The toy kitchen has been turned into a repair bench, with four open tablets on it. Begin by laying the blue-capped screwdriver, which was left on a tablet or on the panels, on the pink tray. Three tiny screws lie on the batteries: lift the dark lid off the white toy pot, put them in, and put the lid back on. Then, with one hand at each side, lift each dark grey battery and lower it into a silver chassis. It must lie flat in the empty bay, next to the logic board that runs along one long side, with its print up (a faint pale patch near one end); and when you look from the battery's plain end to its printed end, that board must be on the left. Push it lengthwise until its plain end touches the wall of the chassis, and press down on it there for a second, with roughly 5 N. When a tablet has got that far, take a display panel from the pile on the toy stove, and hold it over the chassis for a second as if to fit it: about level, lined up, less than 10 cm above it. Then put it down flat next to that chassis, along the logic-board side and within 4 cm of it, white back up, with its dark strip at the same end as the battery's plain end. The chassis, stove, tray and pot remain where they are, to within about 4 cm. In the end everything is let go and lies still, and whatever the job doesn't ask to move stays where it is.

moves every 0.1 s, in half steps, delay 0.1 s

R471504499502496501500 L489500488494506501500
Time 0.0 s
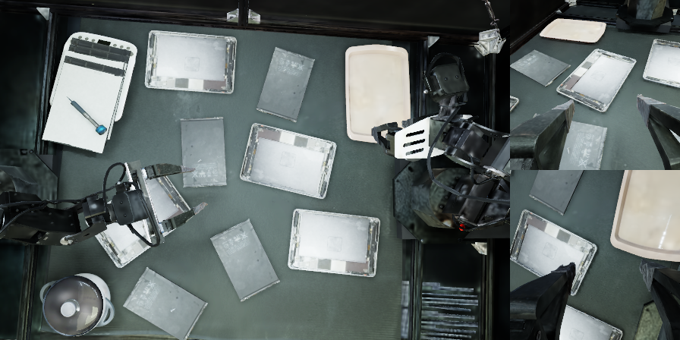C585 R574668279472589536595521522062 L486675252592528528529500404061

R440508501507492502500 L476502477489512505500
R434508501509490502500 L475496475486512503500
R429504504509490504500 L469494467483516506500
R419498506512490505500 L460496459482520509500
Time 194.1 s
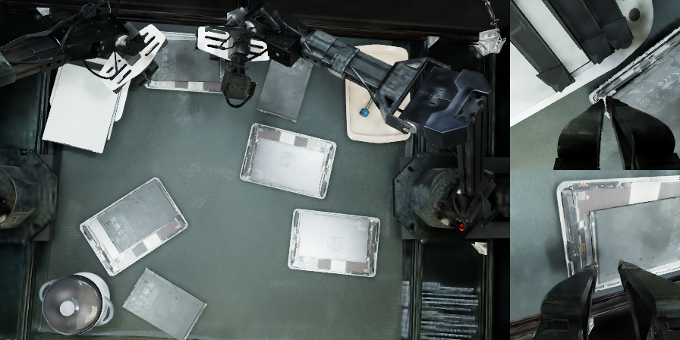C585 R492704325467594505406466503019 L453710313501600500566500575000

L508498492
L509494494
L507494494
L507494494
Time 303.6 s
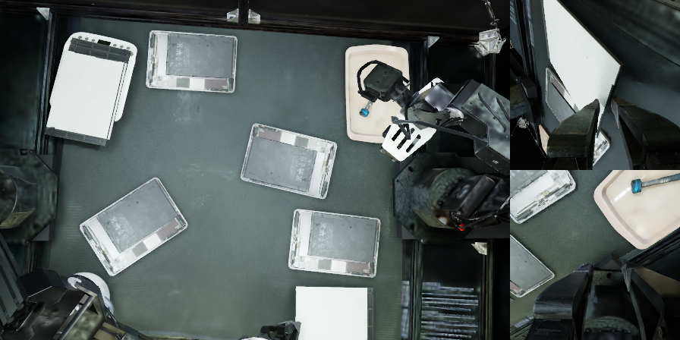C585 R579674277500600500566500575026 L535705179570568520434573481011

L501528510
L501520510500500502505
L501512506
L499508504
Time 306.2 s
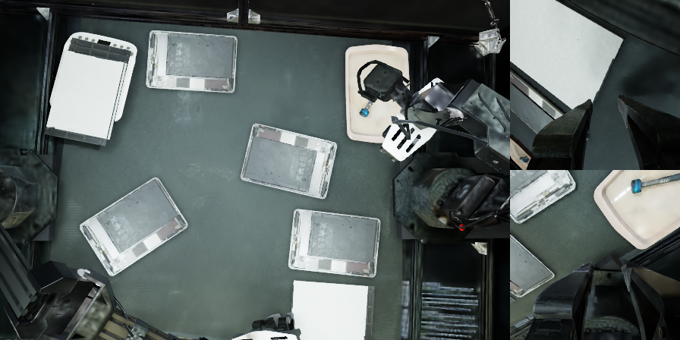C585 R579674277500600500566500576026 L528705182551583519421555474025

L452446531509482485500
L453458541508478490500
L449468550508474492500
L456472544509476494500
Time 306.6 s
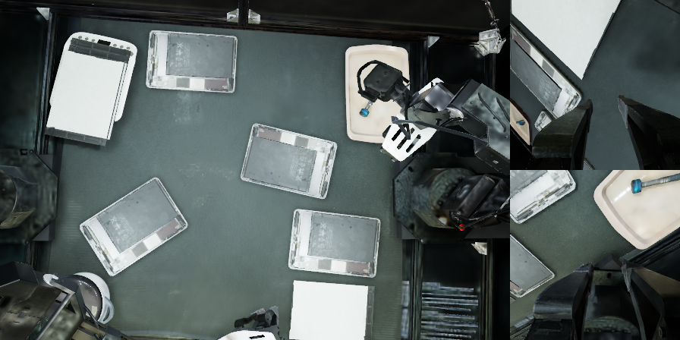C585 R579674277500600500566500576026 L518701190551580532429560463025

L454472545509476494500
L448474548509472494500
L457476540507476494500
L457476542507474496500
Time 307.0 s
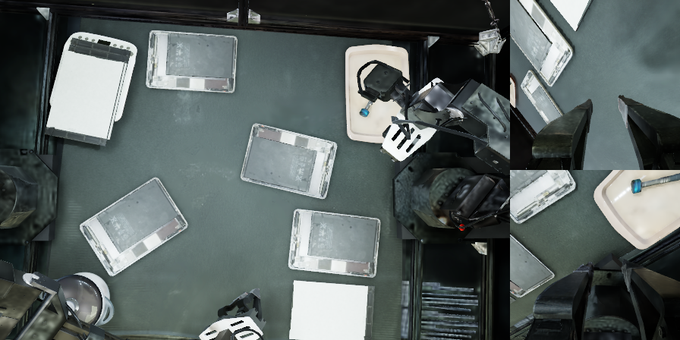C585 R579674277500600500566500576026 L509700199545577545438563454025

L450478548509470496500
L461478539507476496500
L459480540507476496500
L452482545509470496500
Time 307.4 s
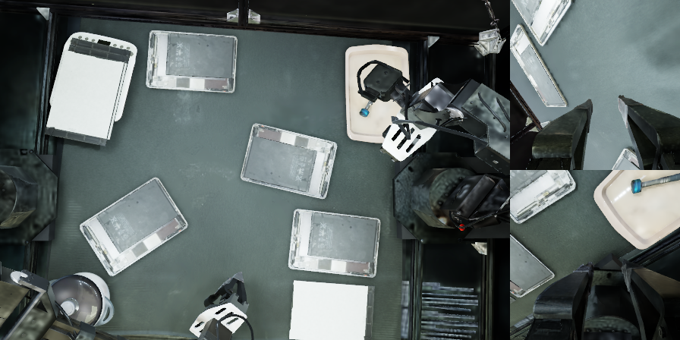C585 R579674277500600500566500576026 L501699207536575555447565446025

L462480537507476496500
L459482540508474498500
L453484549507468496500
L463484541507476496500
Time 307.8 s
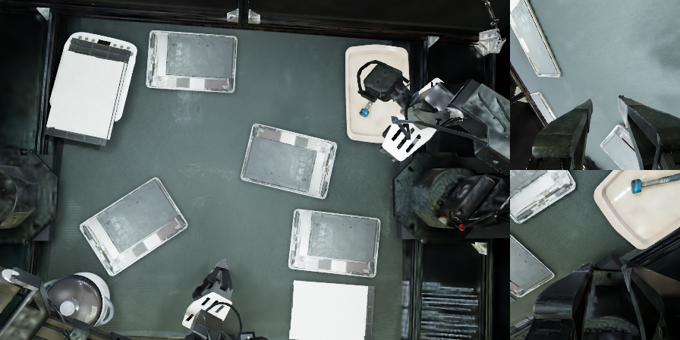C585 R579674277500600500566500576026 L492698215526572564459568439025

L462486545508474498500
L454486555508466498500
L464486546508472498500
L463486549508472498500
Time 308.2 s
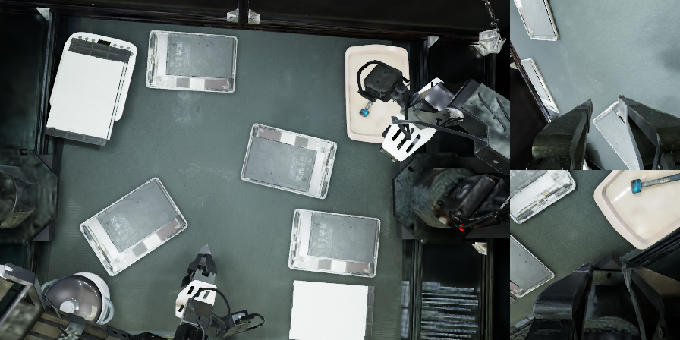C585 R579674277500600500566500576026 L484697222514569571471571436025

L454486553508468498500
L463488542508474498500
L461488547508472498500
L452490554508466498500
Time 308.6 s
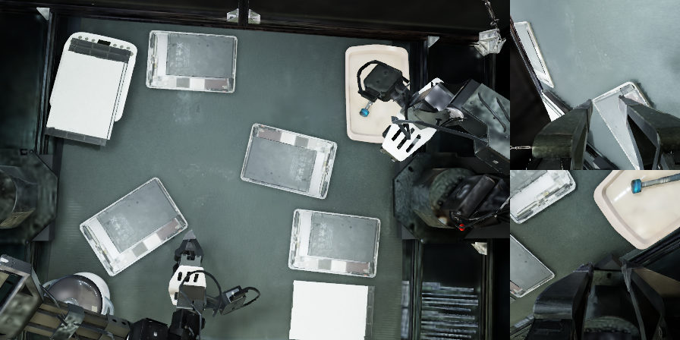C585 R579674277500600500566500576026 L475696230500566575485574435025

L464490544508474498500
L461490547508472500500
L451490552508468500500
L460490545508474498500
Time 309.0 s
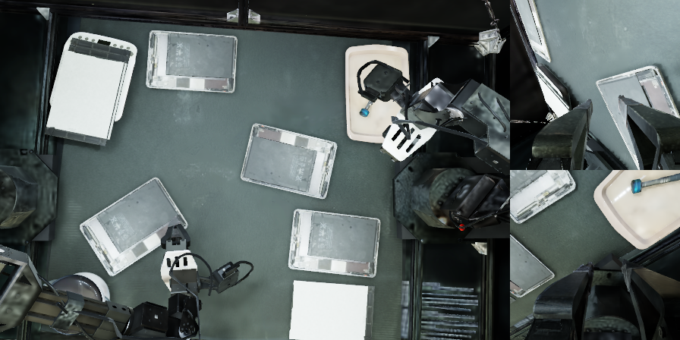C585 R579674277500600500566500576026 L467695238486563576498577436025

L459490548508472498500
L451490552508468498500
L458492546508472500500
L457492550508470500500
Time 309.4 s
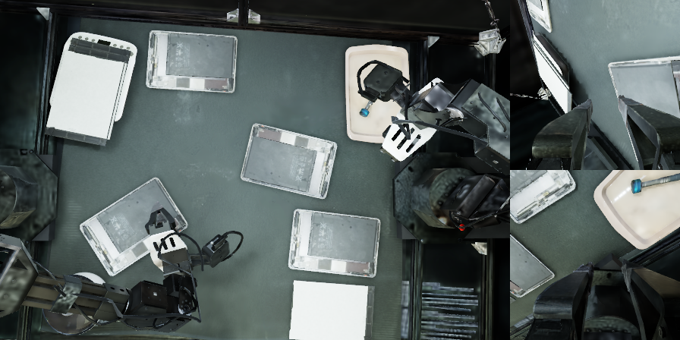C585 R579674277500600500566500576026 L459694245473560575511579440025

L449492552508468500500
L456492546506474500500
L453494551506472500500
L448494553508470500500
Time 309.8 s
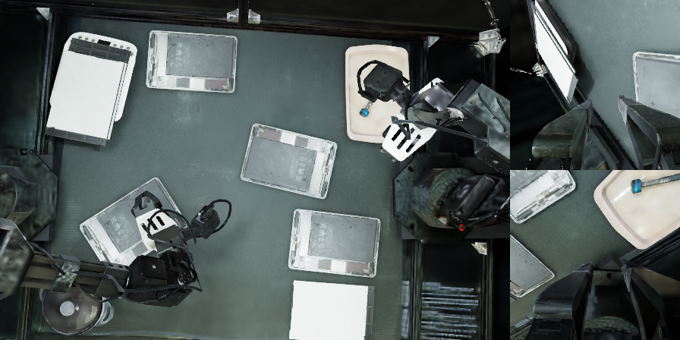C585 R579674277500600500566500576026 L452694252461559571521581445025

L451494550508472500500
L449494552508472500500
L448494553506472500500
L449494552507474502500
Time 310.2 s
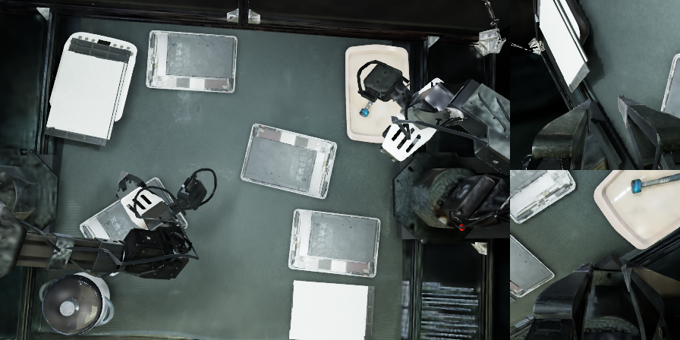C585 R579674277500600500566500576026 L442693262448556564533583454025

L466496536505484503500
L472498528504488501500
L474498525504488501500
L474498527504488501500
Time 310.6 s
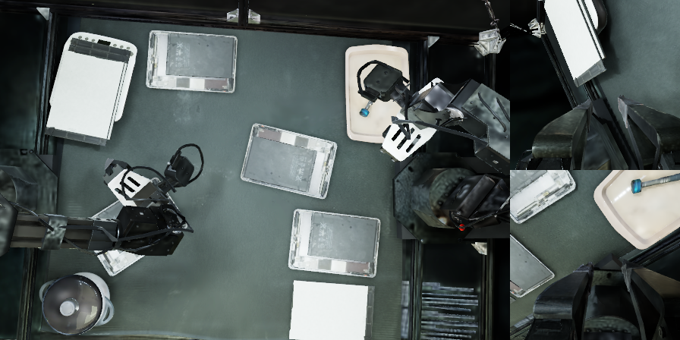C585 R579674277500600500566500576026 L438692266443555561537583458025

L478498526503490503500
L483498521502492501500
L486498518502494501500
L486498516502494501500
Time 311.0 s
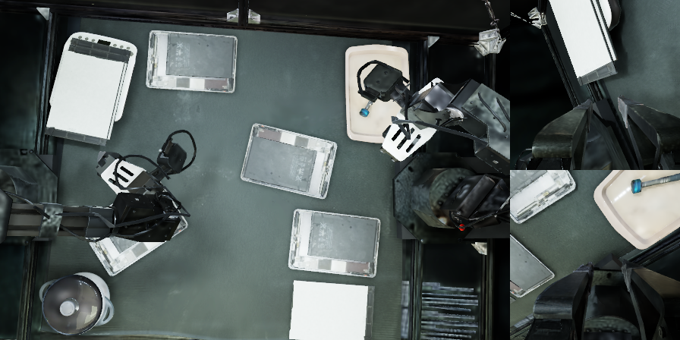C585 R579674277500600500566500576026 L435692269439555557539584462025

L484500517503494503500
L486498516503494503500
L487500514
L492498510
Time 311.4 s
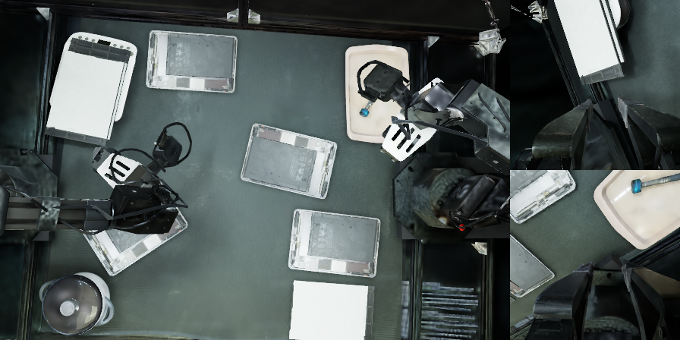C585 R579674277500600500566500576026 L432692271437554555540584464025

L496498507
L498500507
L498500507
L498500507
L497500505
L499500502
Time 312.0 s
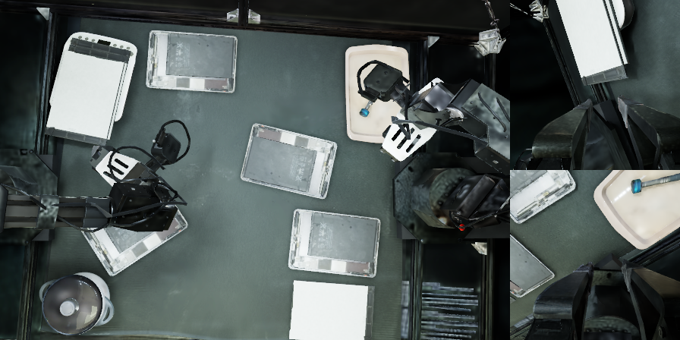C585 R579674277500600500566500576026 L432692271437554556540584464025

hold
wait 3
L498522500502500501500
L499540502503500503500
L500534500
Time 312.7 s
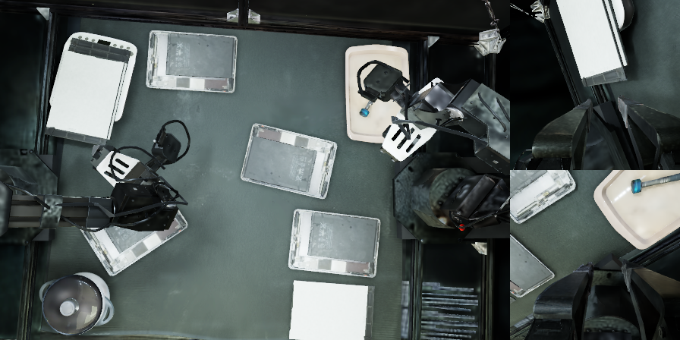C585 R579674277500600500566500576026 L432695272436552556539585465025

L495532505
L490530509502500501500
L487530512
L490520509
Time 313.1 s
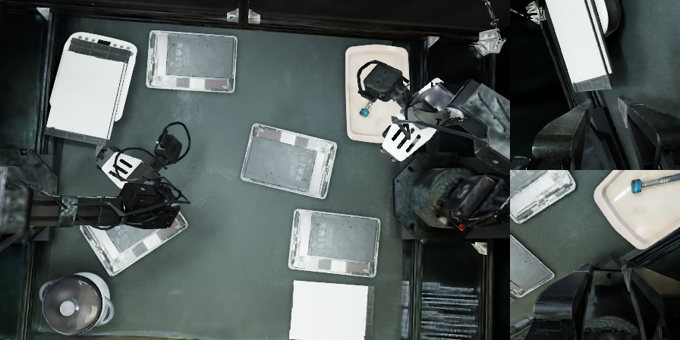C585 R579674277500600500566500576026 L431700273435551557537586466025

L490514511
L488510511
L487506512
L486506510
